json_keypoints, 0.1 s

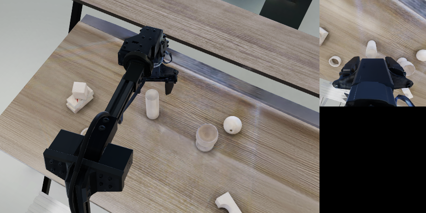R 360 70 133, -1 -1 -100, 44 -90 1, 56. Camera -2 -134 810, 42 22 -88, 46 -89 0
{"arm": {"points": [361.0, 71.5, 252.7, 343.3, 104.1, 132.5, 377.0, 35.9, 133.0]}}

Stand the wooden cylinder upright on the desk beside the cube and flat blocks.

{"arm": {"points": [360.2, 77.6, 244.9, 342.9, 110.9, 124.7, 378.1, 43.5, 125.0]}}
